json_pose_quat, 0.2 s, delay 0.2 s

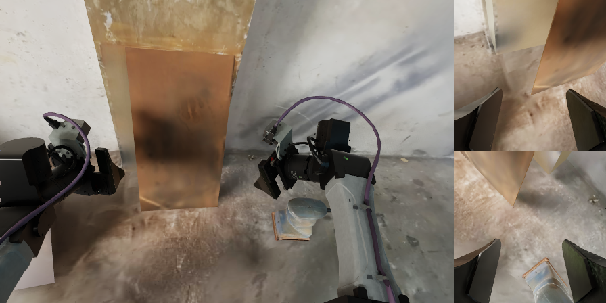R 345 -230 245, 56 54 -63, 72 -69 6, 75. L 369 162 247, 82 -39 -42, -33 -92 21, 76. Camera 3 0 784, 60 -20 -78, -13 -98 15
{"right": {"position": [0.345, -0.230, 0.245], "rotation": [0.146, -0.826, -0.366, -0.404], "gripper": 0.075}, "left": {"position": [0.369, 0.162, 0.247], "rotation": [0.181, 0.838, -0.088, 0.507], "gripper": 0.076}}

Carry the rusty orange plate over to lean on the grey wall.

{"right": {"position": [0.390, -0.177, 0.264], "rotation": [0.218, -0.753, -0.259, -0.564], "gripper": 0.074}, "left": {"position": [0.398, 0.131, 0.263], "rotation": [0.233, 0.749, -0.120, 0.608], "gripper": 0.075}}
